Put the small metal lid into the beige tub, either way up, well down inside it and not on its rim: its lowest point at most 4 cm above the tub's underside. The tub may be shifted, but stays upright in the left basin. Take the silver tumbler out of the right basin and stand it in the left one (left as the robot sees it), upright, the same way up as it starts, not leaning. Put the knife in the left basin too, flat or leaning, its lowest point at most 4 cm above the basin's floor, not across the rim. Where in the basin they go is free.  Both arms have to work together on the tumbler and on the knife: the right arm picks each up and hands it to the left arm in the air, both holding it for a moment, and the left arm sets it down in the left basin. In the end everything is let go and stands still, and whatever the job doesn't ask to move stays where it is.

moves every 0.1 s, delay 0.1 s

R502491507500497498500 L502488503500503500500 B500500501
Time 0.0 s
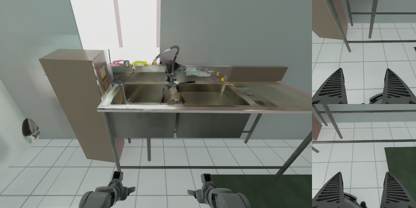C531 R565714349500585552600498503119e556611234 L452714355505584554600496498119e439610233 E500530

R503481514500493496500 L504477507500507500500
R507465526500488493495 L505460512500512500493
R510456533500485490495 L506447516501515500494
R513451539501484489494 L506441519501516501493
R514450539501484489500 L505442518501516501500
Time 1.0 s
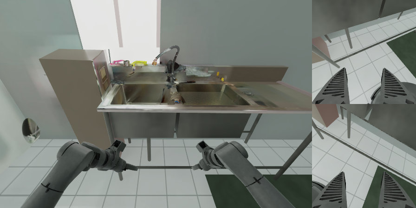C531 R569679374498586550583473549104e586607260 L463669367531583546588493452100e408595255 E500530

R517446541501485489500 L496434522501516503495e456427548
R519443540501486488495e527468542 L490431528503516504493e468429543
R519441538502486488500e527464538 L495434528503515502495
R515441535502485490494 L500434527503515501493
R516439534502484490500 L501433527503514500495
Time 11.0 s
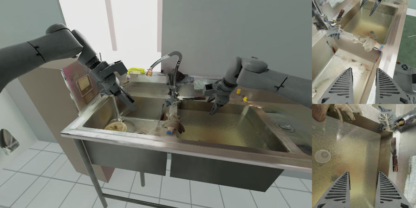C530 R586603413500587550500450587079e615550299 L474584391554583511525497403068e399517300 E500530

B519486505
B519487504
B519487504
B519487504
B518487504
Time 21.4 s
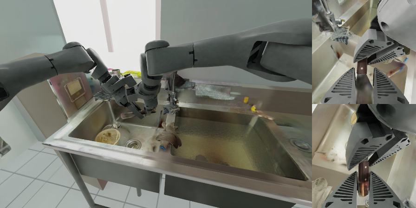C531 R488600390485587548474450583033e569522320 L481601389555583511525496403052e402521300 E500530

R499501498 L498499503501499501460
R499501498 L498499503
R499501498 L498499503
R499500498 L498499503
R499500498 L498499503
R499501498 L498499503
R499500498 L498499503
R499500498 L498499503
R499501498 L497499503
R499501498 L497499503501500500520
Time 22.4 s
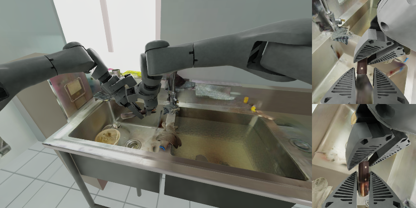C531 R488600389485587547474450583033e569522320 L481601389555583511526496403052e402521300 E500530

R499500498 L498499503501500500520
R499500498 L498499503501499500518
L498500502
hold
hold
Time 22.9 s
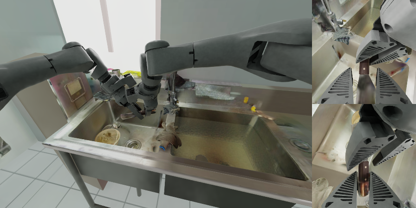C531 R488600389485587547473451583033e569522320 L481601390555583513526497404070e402521299 E500530

hold
L502498500
L505496501
L506496501
L503497501
L501498501
L501498501
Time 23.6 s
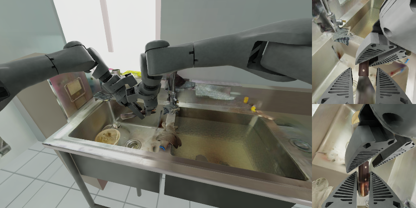C531 R488600389485587547473451583033e569522320 L482600390555583513526497404070e402521300 E500530

L501498501
L501498501
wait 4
L501498500499500500493
L501497500499500500493
L501499499500501500460
L500501499500501501460
L500501499500501501467
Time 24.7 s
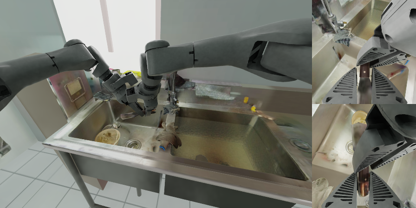C531 R488600389485587547473451583033e569522320 L483599391555583513527497404036e403521300 E500530

L500501499500500500481
L500501499500500500482
L500501499500500500482
hold
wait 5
R500500500500500500532
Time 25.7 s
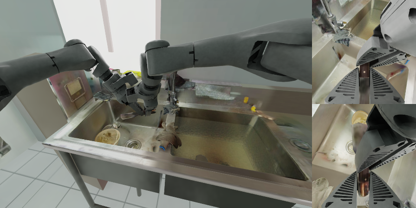C531 R488600389485587547473451583033e569522320 L483599391555583513526497404029e403521300 E500530

R500500500500500500532
R500500500500500500525
hold
hold
hold
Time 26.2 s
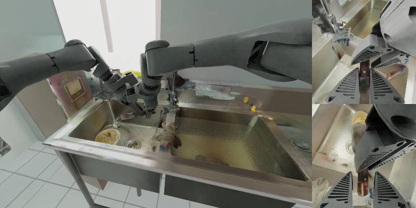C531 R488600389485587547473451583063e569521320 L483600391555583512526497404029e403521300 E500530

hold
R500498499
R500496498
R506484490499501501492
R512475483498503501493
R530470483495510502460
R543469482492515504460e523471490
R536477488494512503464e520473490
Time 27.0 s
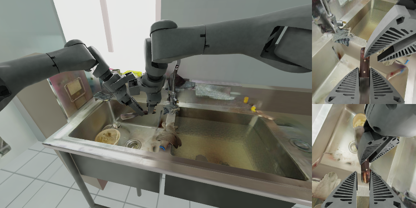C531 R494590382486589543482455587024e573515318 L483600391555583512526497404029e403521300 E500530

R523481498498507501488
R512493498499503500500
R506499498
R503502498
R502501499
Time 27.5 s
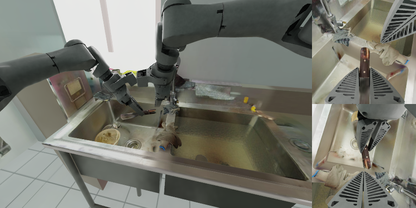C531 R502584380488590541490458590000e578509316 L483600391555583512526497404029e403522301 E500530

R502501499
R502501499
R502501499
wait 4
L500516504e503506504
L503556512e510524512
L508606514e520546520
L509643504499502501490e527563520
L510651488e529570514
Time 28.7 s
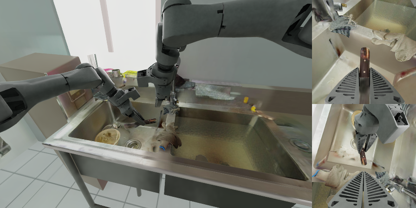C531 R502578381489591541492458591000e577503316 L484622398555583513525498403029e406525308 E500530

L511632474e526563506
L509588473e518543501
L506538485e508520499
L504509496
L502501500
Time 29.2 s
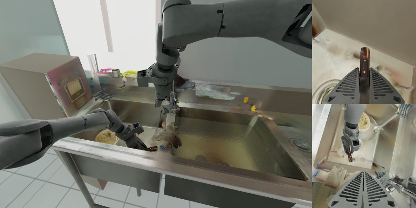C531 R502578381489591541492458591000e577503316 L486666391554583511524497403029e414547310 E500530

hold
hold
hold
hold
L501503499
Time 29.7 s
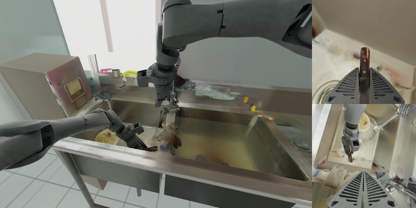C531 R502578381489591541492458591000e577503316 L486666391554583511524497403028e415548310 E500530

L502505499
L502508500
L502510501
L502508500500500500528
L501505498500501500528
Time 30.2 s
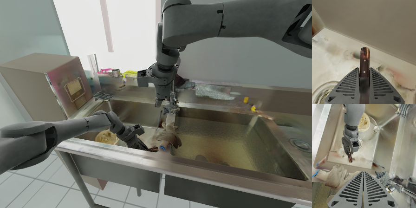C531 R502578381489591541492458591000e577503316 L487669391554583511524497403032e417549311 E500530

L500502499500500500520
L499502499
L499499499
L499496500
L499480500
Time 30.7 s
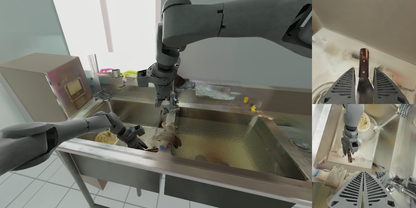C531 R502578381489591541492458591000e577503316 L488670391555583511523497403054e416549311 E500530

L499464502
L496450502501498498505
L493443500502496495505
L489441498503495494508
L488442497503494495506
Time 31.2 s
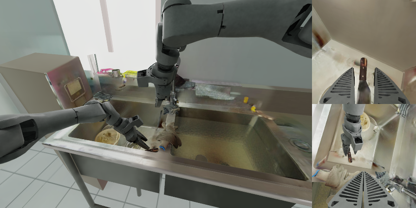C531 R502578381489591541492458591000e577503316 L488649390558580513526497403059e405540306 E500530

L488441497502494495508
L489441496502494494505
L489441497503494494507
L489442496503495494506
L489442496502495494508
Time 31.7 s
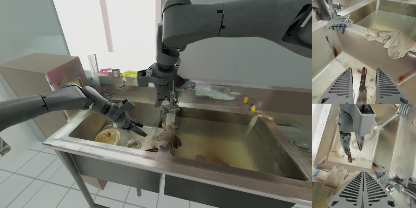C531 R502584380488591541491458590000e578509316 L484627387564573523535498406069e394537291 E500530

L489442497502494494506
L489442497503494494507
L489442496503494494505
L490449496502495495506
L492455497502496496505
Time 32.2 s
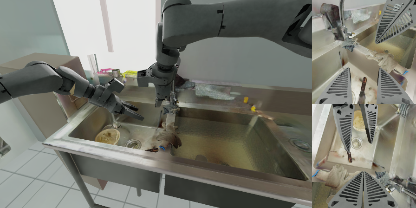C531 R502584380488591541491458590000e578509316 L480594384570563533544498410081e386527277 E500530

L495474499501497498500
L497492500
hold
hold
hold
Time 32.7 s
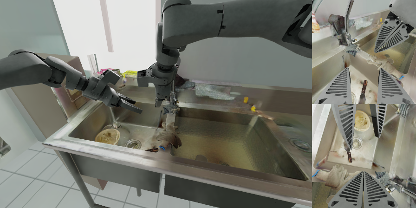C531 R502584380488591541491458590000e579509316 L478586384571561536547498412084e384524273 E500530

hold
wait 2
R511503502499502500500e506500499
R541513505496508500500e521500495
R576525506492515500500e540500488
R602533502490521502500e554501480
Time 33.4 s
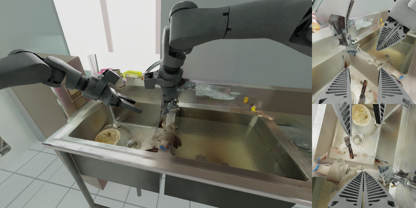C531 R514589380492593536498463593000e585509314 L478585384571561536547498412084e384524273 E500530

R612538490488526505500e563504471
R607540475487528508500e564509464
R590541464487527511500e559513459
R567538459488524513500e550515459
R543528465491519511500e536514465
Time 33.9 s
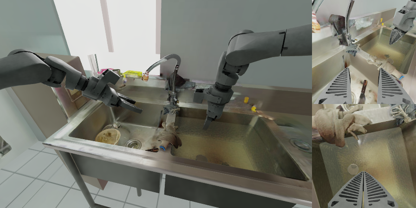C531 R565606367494599514545490589000e611507299 L478579386572561534545498411084e382518277 E500530

R522515479496512507500e521509478
R507505494499505503500e509504490
hold
R499499502
hold
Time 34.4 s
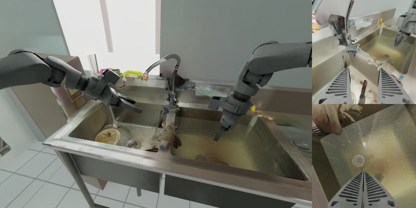C531 R573617359487599509556500583000e621516292 L478585384571561536547498412084e384524273 E500530

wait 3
R494507500500499501500e499499501
R480523495499496501500e492493508
R470539491499496501500e484486515
R471542495501499500500e479481518
R483534502502502499500e479481516
R494520506503502498500e484486511
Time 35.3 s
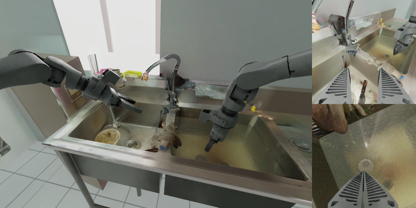C531 R564632355485599507554502584000e616512296 L478585384571561536547498412084e384524273 E500530

R499506506e493493505
R499500502
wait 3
R500501500
R500502500
R501502500
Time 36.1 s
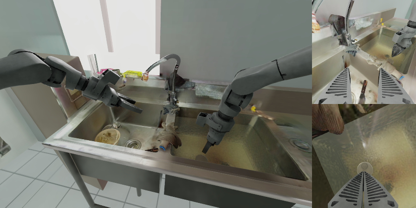C531 R562638357487599510556499583000e612509299 L478585384571561536547498412084e384524273 E500530

R500503499
R500503499
R501504499
R501504499
R501504500
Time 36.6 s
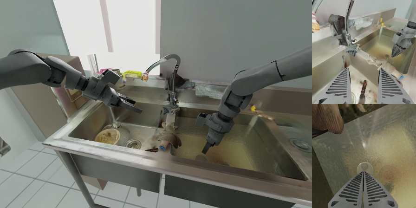C531 R562638357487599510556499583000e612510299 L478585384571561536547498412084e384524273 E500530

R501504500
R501504500
R501503501
R501503501
R501504501
